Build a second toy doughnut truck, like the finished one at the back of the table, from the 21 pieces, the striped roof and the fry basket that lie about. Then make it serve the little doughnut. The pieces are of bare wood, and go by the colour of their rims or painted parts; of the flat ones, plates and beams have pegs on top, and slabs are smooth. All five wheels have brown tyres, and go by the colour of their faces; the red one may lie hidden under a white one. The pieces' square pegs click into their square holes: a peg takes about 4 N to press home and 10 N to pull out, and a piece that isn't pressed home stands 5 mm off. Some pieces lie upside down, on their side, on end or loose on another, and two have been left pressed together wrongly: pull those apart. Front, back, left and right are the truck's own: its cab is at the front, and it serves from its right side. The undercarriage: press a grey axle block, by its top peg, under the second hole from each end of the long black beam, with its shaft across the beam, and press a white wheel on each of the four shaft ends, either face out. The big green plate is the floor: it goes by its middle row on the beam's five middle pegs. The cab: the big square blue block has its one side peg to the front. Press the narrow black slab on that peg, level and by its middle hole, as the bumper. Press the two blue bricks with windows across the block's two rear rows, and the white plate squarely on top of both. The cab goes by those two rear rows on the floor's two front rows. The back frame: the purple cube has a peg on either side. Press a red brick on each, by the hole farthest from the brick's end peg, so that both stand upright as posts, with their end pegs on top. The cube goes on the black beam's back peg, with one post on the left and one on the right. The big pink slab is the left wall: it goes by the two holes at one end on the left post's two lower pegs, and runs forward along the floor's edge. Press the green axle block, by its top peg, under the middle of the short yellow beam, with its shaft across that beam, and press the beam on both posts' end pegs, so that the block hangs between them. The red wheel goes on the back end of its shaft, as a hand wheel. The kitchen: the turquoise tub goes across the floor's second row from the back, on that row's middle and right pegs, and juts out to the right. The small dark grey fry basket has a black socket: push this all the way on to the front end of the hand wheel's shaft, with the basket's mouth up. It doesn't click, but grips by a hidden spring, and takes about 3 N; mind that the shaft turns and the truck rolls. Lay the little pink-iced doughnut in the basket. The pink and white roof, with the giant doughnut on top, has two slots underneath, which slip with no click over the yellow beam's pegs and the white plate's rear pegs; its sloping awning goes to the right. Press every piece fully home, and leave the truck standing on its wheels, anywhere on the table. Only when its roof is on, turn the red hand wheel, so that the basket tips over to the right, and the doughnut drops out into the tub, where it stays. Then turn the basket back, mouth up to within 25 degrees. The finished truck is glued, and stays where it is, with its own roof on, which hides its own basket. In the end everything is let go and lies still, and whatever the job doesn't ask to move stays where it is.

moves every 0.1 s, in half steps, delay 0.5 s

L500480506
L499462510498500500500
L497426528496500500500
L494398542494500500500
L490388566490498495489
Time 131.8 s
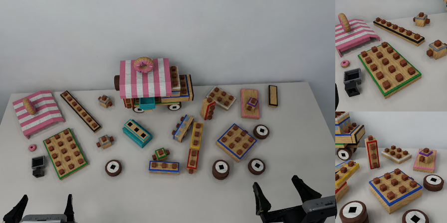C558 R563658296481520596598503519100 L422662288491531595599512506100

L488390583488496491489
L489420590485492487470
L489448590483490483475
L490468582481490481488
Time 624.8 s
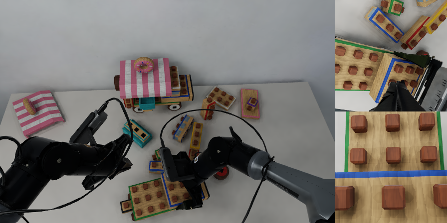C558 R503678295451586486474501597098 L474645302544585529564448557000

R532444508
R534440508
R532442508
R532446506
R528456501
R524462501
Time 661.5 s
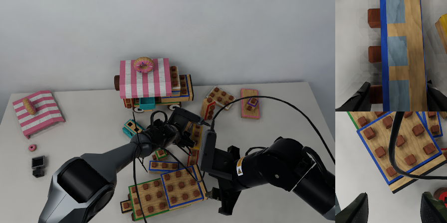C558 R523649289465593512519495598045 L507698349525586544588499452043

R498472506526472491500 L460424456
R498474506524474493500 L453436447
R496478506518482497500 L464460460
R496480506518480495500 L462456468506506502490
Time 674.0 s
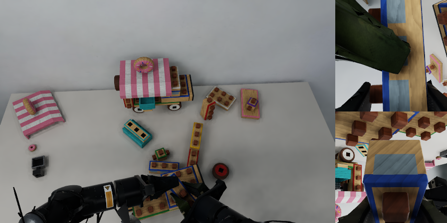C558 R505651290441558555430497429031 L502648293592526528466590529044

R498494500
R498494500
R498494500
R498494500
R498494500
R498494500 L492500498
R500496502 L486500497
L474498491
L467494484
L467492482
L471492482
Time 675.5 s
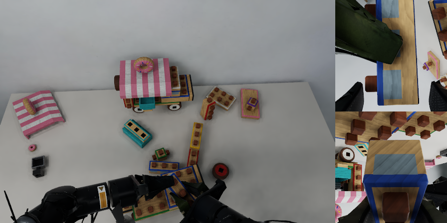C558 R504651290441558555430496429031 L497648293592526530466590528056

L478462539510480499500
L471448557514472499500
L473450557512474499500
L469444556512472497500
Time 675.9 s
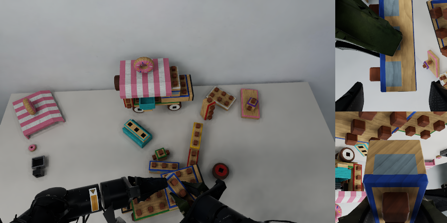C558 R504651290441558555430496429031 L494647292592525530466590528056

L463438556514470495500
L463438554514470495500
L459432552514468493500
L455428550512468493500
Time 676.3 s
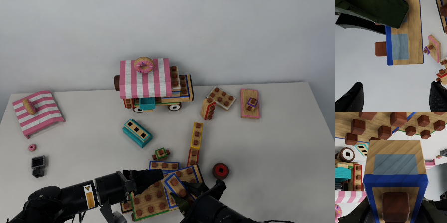C558 R504651290441558555430496429031 L491641298589523540464588530056

L455432546512470493500
R498500504500504498490 L452428541512470493500
R497502510498508496490 L448426539513468491500
R495502512496510496490 L450426535513470491500
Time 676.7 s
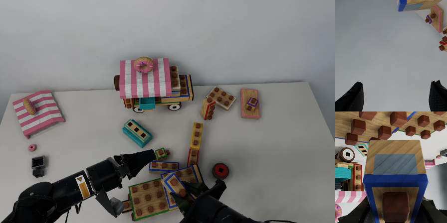C558 R505651290441558555430496429031 L487633306583517554462587531056

R495506520492518494490 L446424531513470489500
R494506530488524491490 L442422527513470489500
R497506528489524489490 L451434519511474491500
R499510528487526487490 L453438514509476490500
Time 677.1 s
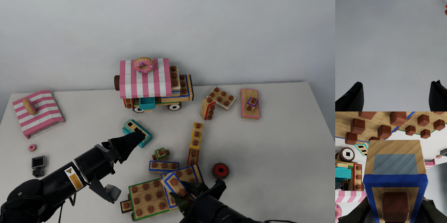C558 R504651290441558556429495430031 L480622313574510567460586531056

R499516528483530485490 L453438512509476490500
R497522528479532483490 L457444510509480490500
R497524524475532481490 L464450506506482492500
R495530514473530481490 L476466503504488494500
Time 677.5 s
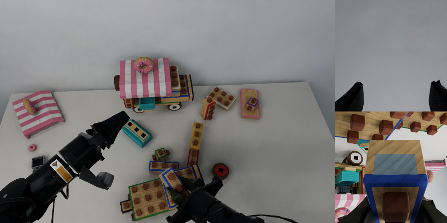C558 R503650294449563558422493438031 L472612318564502577460587530056

R496532508471528478490 L484478501502492496500
R494536500471526480490 L490484499
R494536496473520483490 L492486500
R498530494479514485490 L492486500
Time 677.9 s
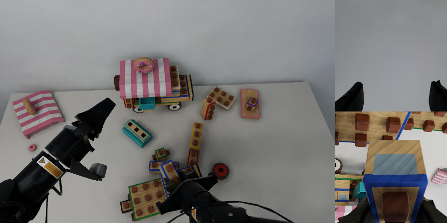C558 R501652298463572559412493453031 L467605319556497583461587530056

R500526496487508489490 L492486498
R502524496494504494490 L492486498
R502524498496502494490 L492486498
R502524498 L492486498
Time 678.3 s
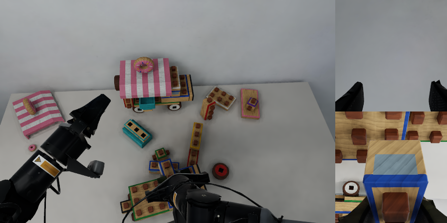C558 R499657299480584550405495469031 L466603320554497584461588529056

R506526498 L492486498
R506526498 L494490500
R506522498 L496494500
R502516500 L496496500
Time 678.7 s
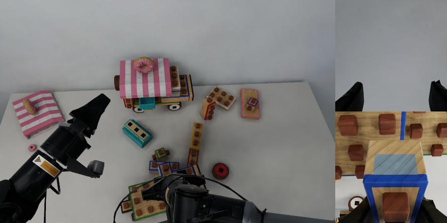C558 R499660298484587547404497472031 L466603320554496584461588529056

R500512500 L496496500
R500512500 L498496500
R500512500
R500510500
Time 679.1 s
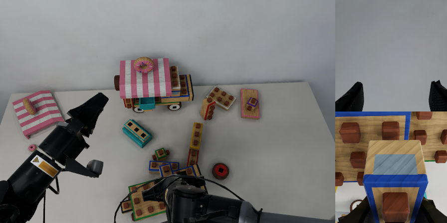C558 R500662298485588546404499472031 L465602319554496584462588529056

R500510500
R500510500
R500510500
R500510500
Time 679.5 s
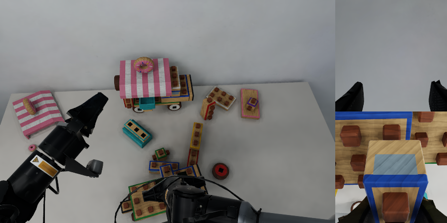C558 R500662298485588546404498473031 L465602320553496585462588529056

R500510500
R500510500
R500510500
R502506500
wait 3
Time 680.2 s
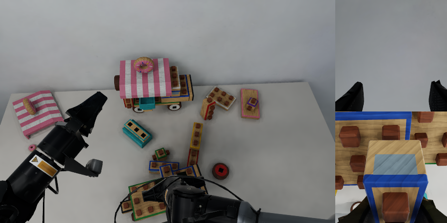C558 R500663298486588546404499473031 L465602320553495585462588529056

hold
R500502500
R500504500
R500506500
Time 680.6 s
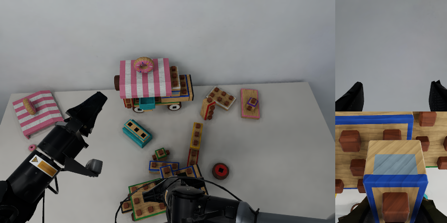C558 R500664298486588546404499472031 L465602320553495585461588529056

R500508500502498500490
R500508500
R500506498
R500504498
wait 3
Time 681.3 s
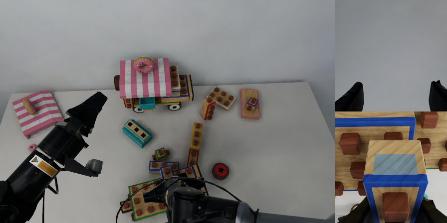C558 R500665298486587546404499472031 L465602320553495585461588529056

hold
R498498498
R496498498
R496498498
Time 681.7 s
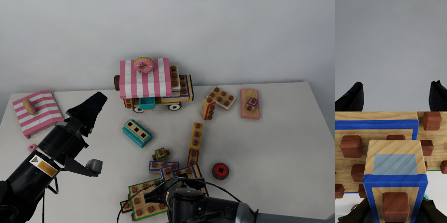C558 R500665298486587547404499472031 L465602320553495585461588529056

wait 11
R502502500
R500504500
R500506500
R502506500
R502508500500500498490
R502508500
R502508498
R502508498500500496490
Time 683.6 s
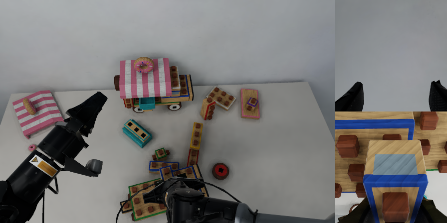C558 R500665298485587547404499472031 L465602320553495585461588529056

R502510498
R504510500
R502510500
R504512500498500496490
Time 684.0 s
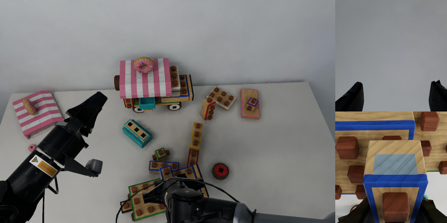C558 R500666298486587547404499472031 L465602320553495585461588529056

R500500500500500500490
hold
hold
hold
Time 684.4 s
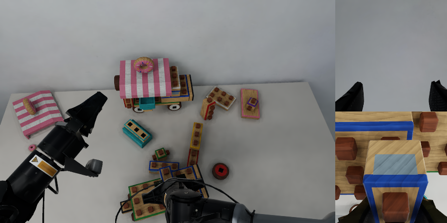C558 R499666298486587547404500472031 L465602320553495585461588529056

R500496500
R500490500
R502490500
R504494498
R508498496
R508500496
R508500496
R508500496
R508500496
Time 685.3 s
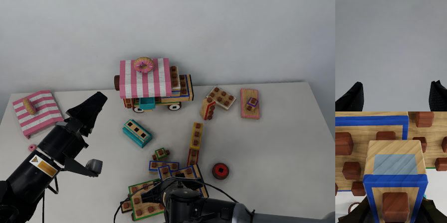C558 R499665298485587547404499472031 L465602320553495585461588529056

R508500496
R506500498
R504500498
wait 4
R506500498
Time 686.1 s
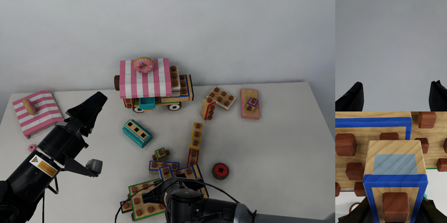C558 R499665298485587547404499472031 L465602320553495585461588529056

R506502498
R506502500
hold
hold
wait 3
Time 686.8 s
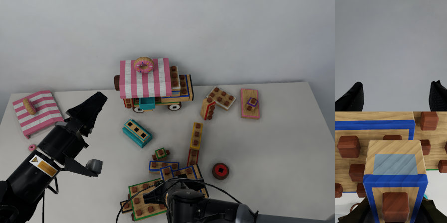C558 R500665298486587547404499472031 L465602320553495585461588529056

R498500502
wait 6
R498502500
R498504500
R498506500500500498490
R500508500
R500508500
R500510502498500496490
R500510502
R500510502
R498510500
R498510500
R500512500498502496490
R500512500
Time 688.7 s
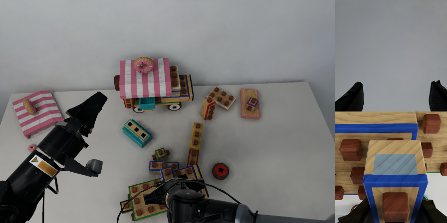C558 R500666298486587547404500471031 L465602320553495585461588529056

R500500500500500500490
R500500500
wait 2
R504502500
R506504502502502502490
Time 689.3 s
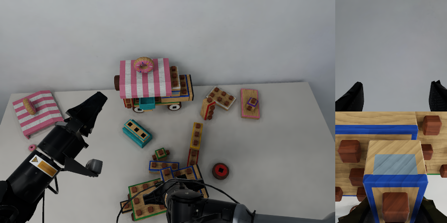C558 R500666298487587547404501471031 L465602320553495585461588529056

R504506502
R502508502
R506514500498502498490
R510522497498502496490
R525542489495504488490
R537560484489506481490
R547572476487508477490
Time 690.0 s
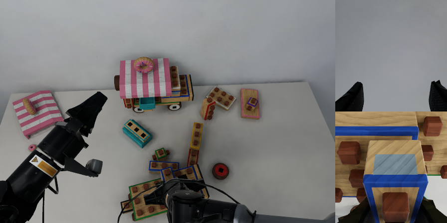C558 R500667298487587547404501471031 L465602320553495585461588529056

R556586471483508473490
R562594467482508469490
R574604464480510465490
R572600464480510465490
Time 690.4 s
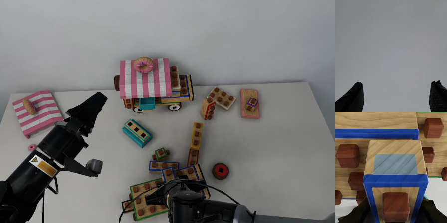C558 R501667298487587547404502471031 L465602320553495585461588529056

R570590466482510465490
R570588468482510465490
R570588468482510465490
R541556480489506477490
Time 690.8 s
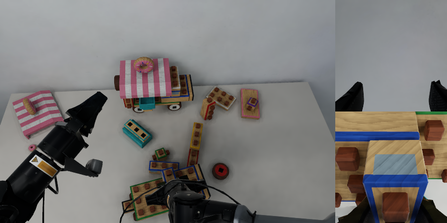C558 R501669298487587547404501471031 L465602320553495585461588529056

R514524493496504492490
R500506498500502498490
R490494503502500502490
R492498502
R494502502
R494502502
R494502502
R494502502
R494502500
R494502500
R496502502
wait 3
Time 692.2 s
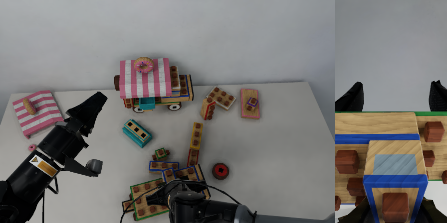C558 R501669298486587547404500472031 L465602320553495585461588529056

hold
hold
hold
hold
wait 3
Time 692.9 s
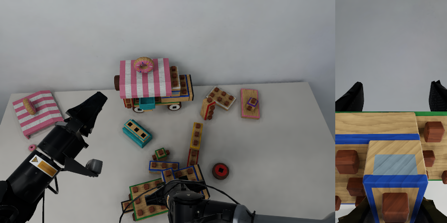C558 R501669298486587547404500472031 L465602320553495585461588529056

R502500500500500500515 L497502510496498494506
R502502500500500500515 L497502518491496487506
R500502500500500500513 L498502534481494477516
L502504546474494467513
L507510552468494460520
R502498498 L509512555466496458514
R506488492 L513514555466496456518
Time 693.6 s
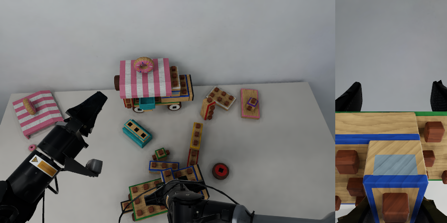C558 R500669298486587547404500471044 L464601320552495585462588529062

R511480487 L515516553466496456512
R517456485498504502500 L517520551466496456506
R523438481498508504500 L517524551466494458500
R536428500497520510500 L505536550466488466500
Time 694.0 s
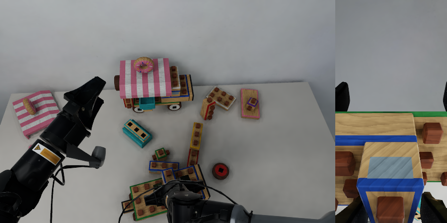C558 R500669298487587547404501471044 L464601327548497588478596515087

R545428520497528516500 L491546548463482472500
R537448522497524516500 L488542535471484482500
R544454530499528518500 L476550529470480490500
R550454535499532520500 L465558526470476496500
